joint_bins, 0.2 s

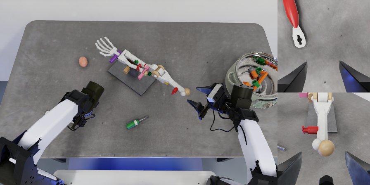R joints -9 76 49 -19 -50 -41, 348 -229 176, 55 67 -50, 78 -62 2, 64. L joints -27 91 65 -55 -18 -86, 301 214 92, 22 22 -95, 87 -49 9, 48. Camera -1 4 928, 43 -2 -90, 0 -100 2

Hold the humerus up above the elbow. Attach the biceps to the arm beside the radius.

128 128 128 128 128 128 186 144 129 122 123 133 117 139
